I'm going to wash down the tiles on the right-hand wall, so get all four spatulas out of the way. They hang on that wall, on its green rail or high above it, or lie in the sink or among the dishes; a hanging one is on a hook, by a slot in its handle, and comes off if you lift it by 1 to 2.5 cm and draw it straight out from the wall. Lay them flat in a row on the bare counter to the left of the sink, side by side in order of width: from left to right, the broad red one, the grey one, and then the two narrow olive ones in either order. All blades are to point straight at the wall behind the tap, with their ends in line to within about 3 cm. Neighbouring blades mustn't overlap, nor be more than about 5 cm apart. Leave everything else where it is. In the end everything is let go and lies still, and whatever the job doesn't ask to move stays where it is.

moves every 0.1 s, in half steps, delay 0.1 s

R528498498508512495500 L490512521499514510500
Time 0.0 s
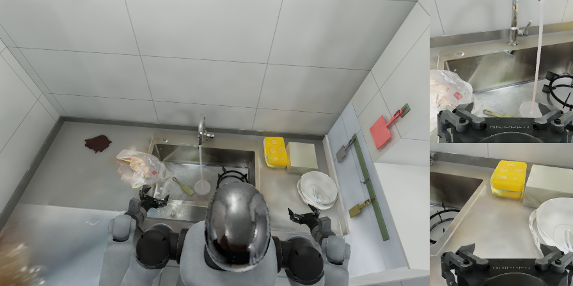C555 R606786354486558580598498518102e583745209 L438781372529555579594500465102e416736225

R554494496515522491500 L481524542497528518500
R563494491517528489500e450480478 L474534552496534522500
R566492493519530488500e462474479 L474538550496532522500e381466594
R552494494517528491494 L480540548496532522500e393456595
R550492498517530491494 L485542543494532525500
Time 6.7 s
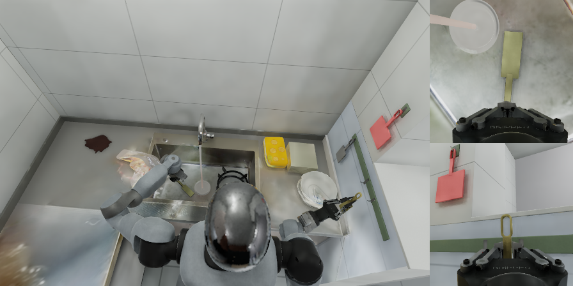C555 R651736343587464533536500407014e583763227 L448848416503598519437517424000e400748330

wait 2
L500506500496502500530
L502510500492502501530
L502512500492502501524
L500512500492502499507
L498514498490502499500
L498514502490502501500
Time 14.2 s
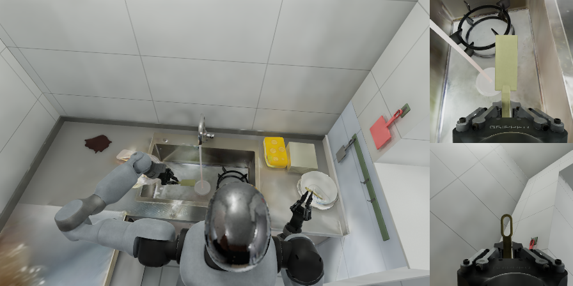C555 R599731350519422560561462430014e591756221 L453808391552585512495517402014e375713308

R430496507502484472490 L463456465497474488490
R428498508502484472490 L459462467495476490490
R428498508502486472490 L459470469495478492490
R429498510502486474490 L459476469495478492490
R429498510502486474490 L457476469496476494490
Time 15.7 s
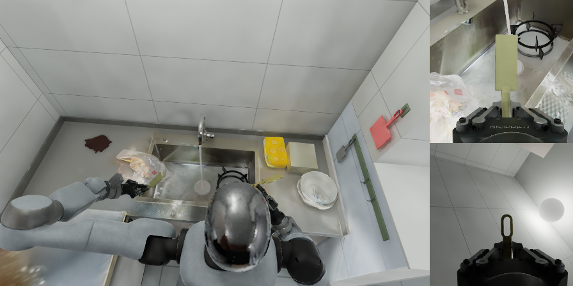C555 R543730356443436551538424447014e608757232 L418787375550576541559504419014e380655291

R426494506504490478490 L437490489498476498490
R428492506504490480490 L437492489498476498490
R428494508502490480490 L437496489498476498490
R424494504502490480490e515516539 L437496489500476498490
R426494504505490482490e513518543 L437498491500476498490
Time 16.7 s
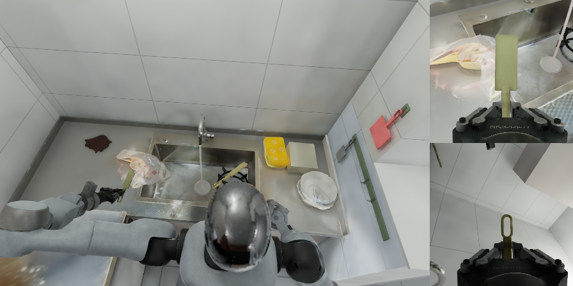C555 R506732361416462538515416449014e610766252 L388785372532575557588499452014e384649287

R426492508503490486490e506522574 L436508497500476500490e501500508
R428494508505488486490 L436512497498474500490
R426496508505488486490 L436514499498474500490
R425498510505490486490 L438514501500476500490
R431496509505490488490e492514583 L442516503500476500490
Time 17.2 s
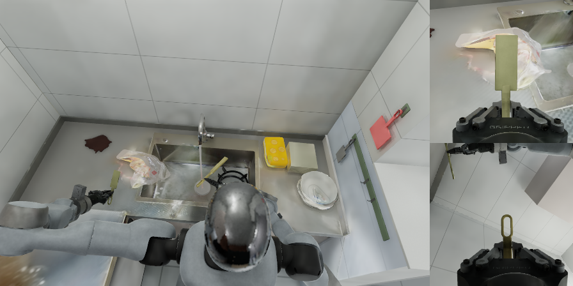C555 R490732363409473530508415448014e609772267 L374786372521575562596498471014e383649287

R440496509503490492490e504504582 L452518502500480500490
R452500506503492492490 L462516503500484500490
R460502505502494494490 L466512501500486500490
R468498503502494496490 L472508502500490500490
R474500504502496496490e512492545 L478508500500492500490
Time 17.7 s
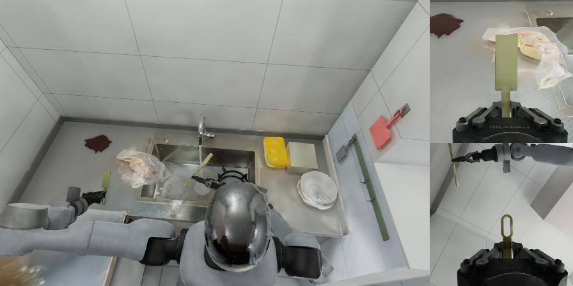C555 R477732365405480523504416446014e606774283 L363790373511575565599497487014e382652287

R478500504e520488545 L482508501500492500490
R482504501502498496490 L484508499500494502490
R484504499502496496490 L486508501500496502490
R486500501 L486506501500496500490
R484498501 L486506501500494500490
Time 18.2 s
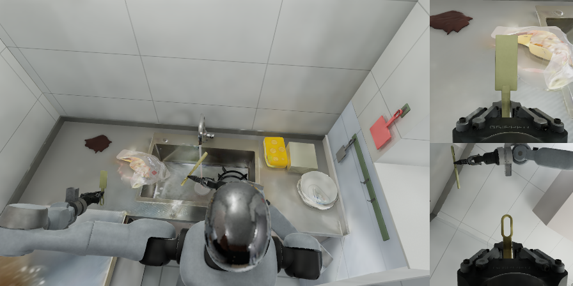C555 R473732366404482522503417445014e608773289 L361791374508575566600497491014e381653288

R484500501500498498490e508490529 L486506499
R488500499e516486531 L492506499
R496500500 L494504498
L496502498
L498504498
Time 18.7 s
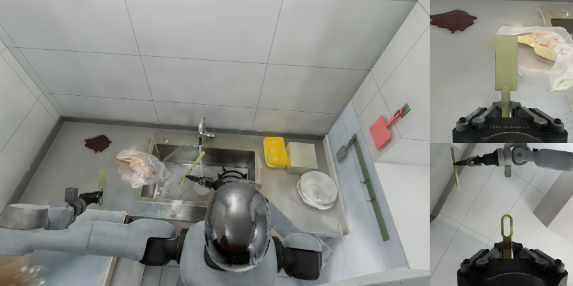C555 R471732366404483521503417445014e609772293 L359791374507575566600497493014e381654288

hold
hold
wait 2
L498530502500498502490
L498560502
L506558496
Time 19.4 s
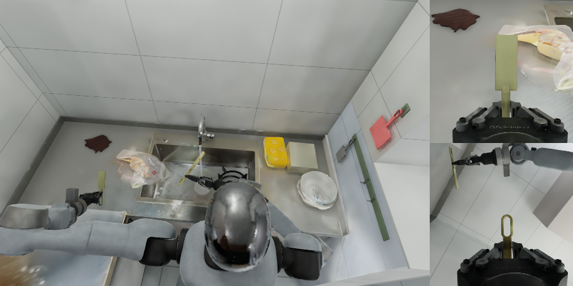C555 R471732366404483521503417445014e609772294 L359798374506575566600498494014e379658289

L498538502
L495530510
L501534512
L503536510
L500534506
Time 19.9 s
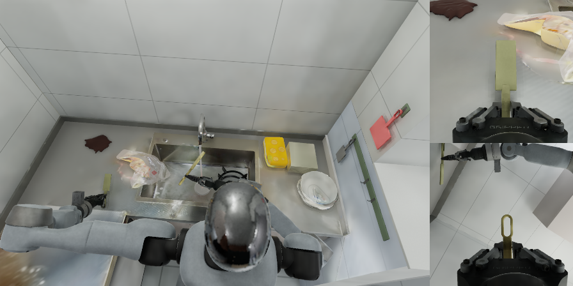C555 R471732366404483521503417445014e609772294 L359806376505575566600498494014e376666292

L500530502
L500520500
L500514498
L500508496498500502516
L500506496498500502516
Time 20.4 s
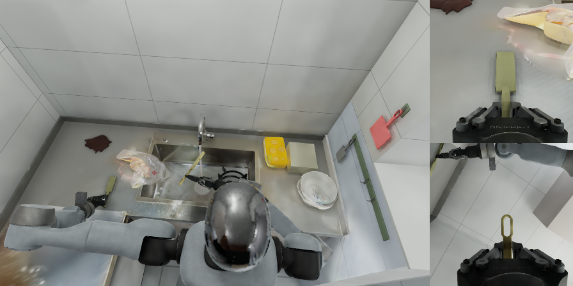C555 R471732366404483521503417445014e609772294 L358811377505575566600499494015e374670294

L504504498498500500514
L504502498498502500505
L506500500
L504500500
hold
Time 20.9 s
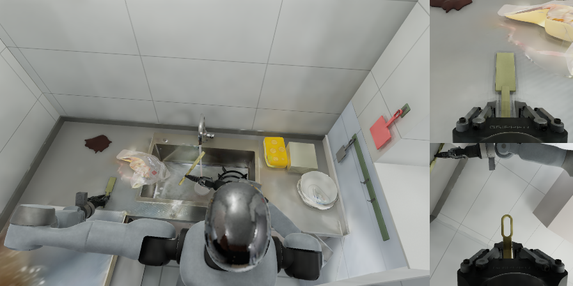C555 R471732366404483521503417445014e609772294 L358811377505575565600499494029e375668293

L503470492
L503438484
L513410481502500498500
L533400481502502494500
L567418485501508484500e537428487
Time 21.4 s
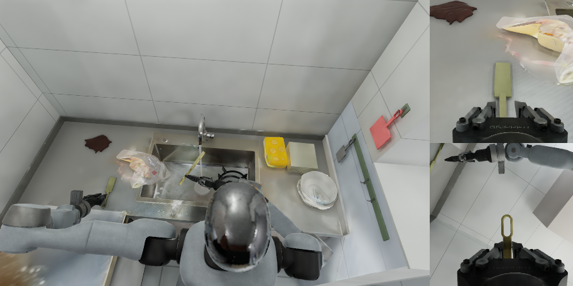C555 R471732366404483521503417445014e609772294 L361795373506575565600498493029e379658290

L590436495502514476500e526452494
L600448496504516474500
L592442497504516474500
L594442495504516474516
L592442497504514474516
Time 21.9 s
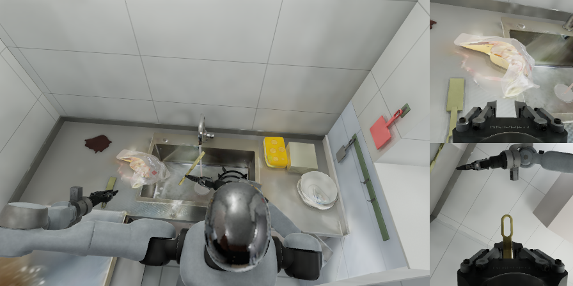C555 R471732366404483521503417445014e609772294 L385779371533569565595475479033e385648286

L594442499504516474513
L594442499506516473500
L592442499506516473500
L594442497504516474500
L592440499504516474500
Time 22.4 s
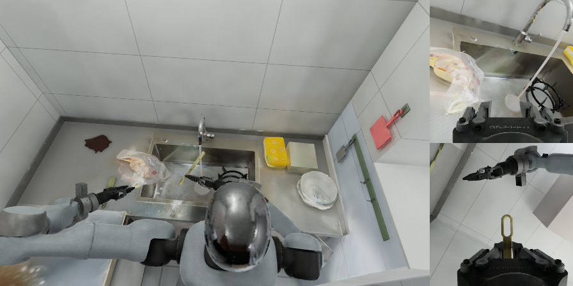C555 R471732366404483521503417445014e609772294 L410764370557556560582455465046e387645282

L592440497504516474500
L594440497504516474500e500498502
L594440497504516474500e498502504
L594442495504516474500
L596442496504516472500
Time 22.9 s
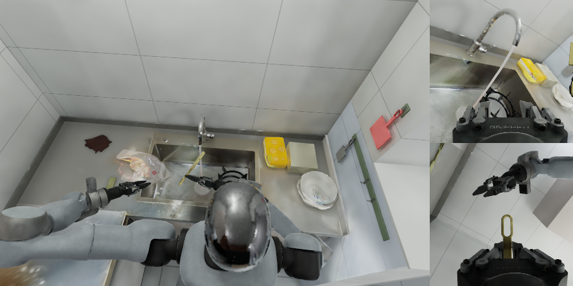C555 R471732366404483521503417445014e609772294 L433749369576538552563439452046e386646281

L596442496504516472500
L596440494504516472500
L596440494504518472500
L598440494506518471500
L580450496504514478500
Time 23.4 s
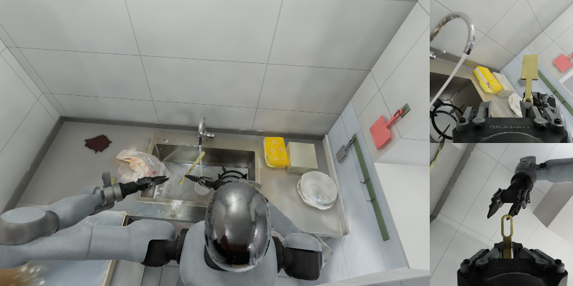C555 R471732366404483521503417445014e609772294 L457734367590516541538428442046e383651282

L564458495503510482500
L534476499501506490500
L514492499
hold
hold
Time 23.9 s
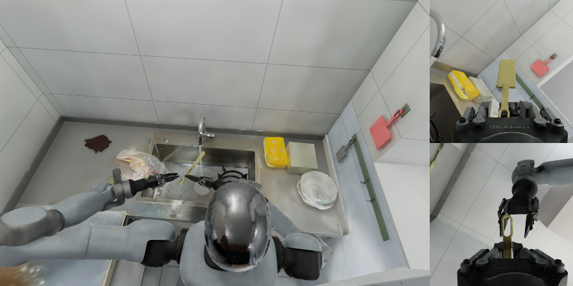C555 R471732366404483521503417445014e609772294 L465729367593508536530426440046e380656283

hold
L519500511498512502491
L535502517496522502491
L534500521498522504493
L517502515500512504500
L515502511502506502500
L519506507
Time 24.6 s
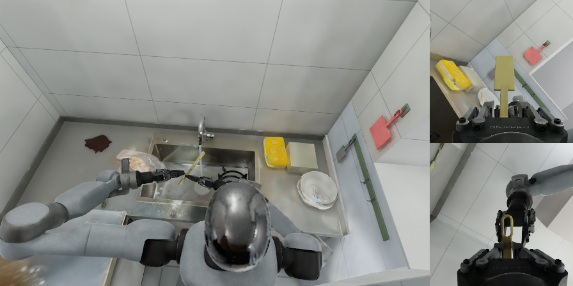C555 R471732366404483521503417445014e609772294 L472729369597510523523425438038e377663288

L519502507498504500500
L516502503
L512502505500504500500
L510502503
L508502505
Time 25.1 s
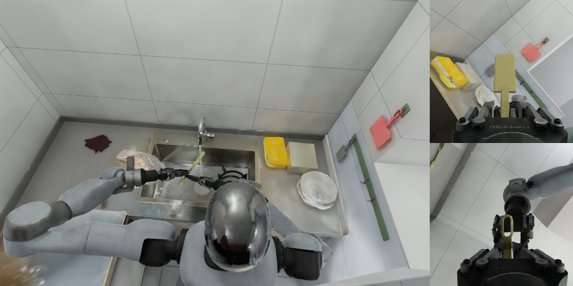C555 R471732366404483521503417445014e609772294 L477729370598510519520424438038e375667290

L510504503
L512502501
L508502499500500500463
L502500500500500500463
L500500500500500500474
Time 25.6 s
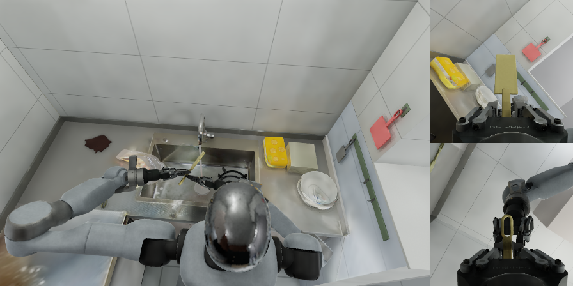C555 R471732366404483521503417445014e609772294 L478730371598511519521425438014e374669290

L500500500500500500487
L500500500500500500487
L500500500500500500487
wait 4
R500500500500500500533
R500500500500500500533
R500500500500500500527
R500500500500500500509
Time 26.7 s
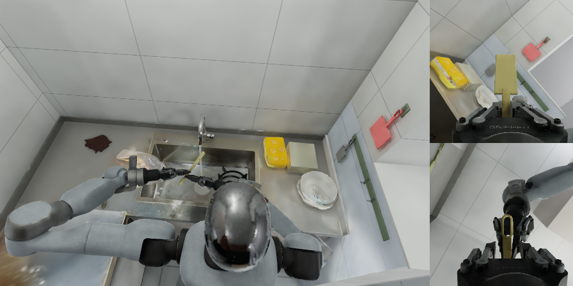C555 R471732366404483521503417445044e609771294 L478730371598511519521425438014e375669290

hold
hold
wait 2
R530504498498500502500 L478500502500498502490
R560506497498502506500 L456500505500494502490
R576514500498506504500 L443504511502490502490
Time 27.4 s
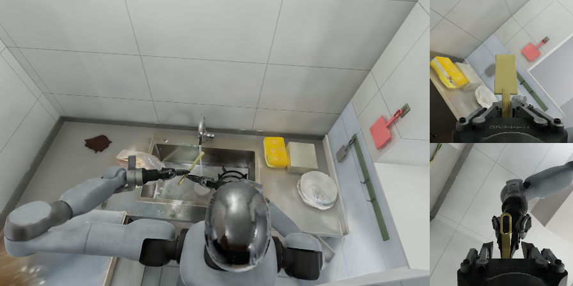C555 R476732365404481521505416445045e612770291 L475729371597511520522425438014e375667290

R552512498 L458504507502494502490
R551504506495506508500 L460514505500490504490
R563498515491510519500 L454524506502484504490
R574506520489512519500 L448532504502482504490
R553510516493510511500 L464524503500488502490
